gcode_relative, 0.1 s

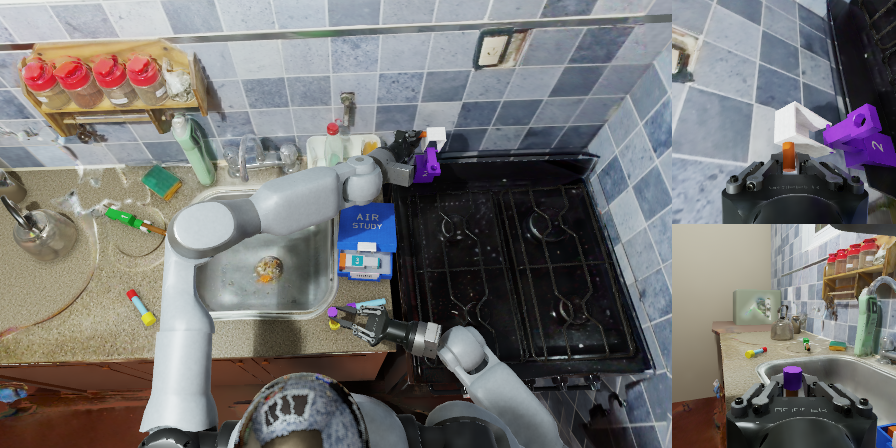R 283 -25 121, 34 94 -8, 94 -34 0, 23. L 715 -260 207, 69 -59 -42, -52 0 -85, 16. Camera 21 -42 1143, 43 1 -90, -3 -100 -2

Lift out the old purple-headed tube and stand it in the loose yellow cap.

T1 G91 G1 X0.1 Y0.0 Z-3.0 A0.0 B0.0 C0.0 S0.0
T2 G91 G1 X0.0 Y0.0 Z0.0 A0.0 B0.0 C0.0 S0.0
